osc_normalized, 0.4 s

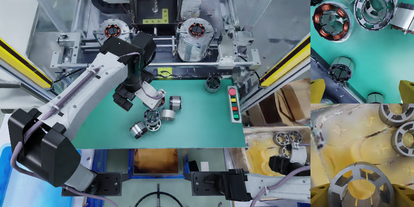R 74 -523 119, 35 -4 -94, -18 -98 -3, 60. L 292 67 353, 2 -1 -100, -82 58 -2, 85. Camera 45 -3 944, 34 1 -94, -1 -100 -1

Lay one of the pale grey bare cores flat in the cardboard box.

[-0.048, -0.115, -0.144, -0.006, -0.006, -0.037, 0.59, 0.044, -0.203, 0.035, 0.014, -0.004, -0.286, -0.83]
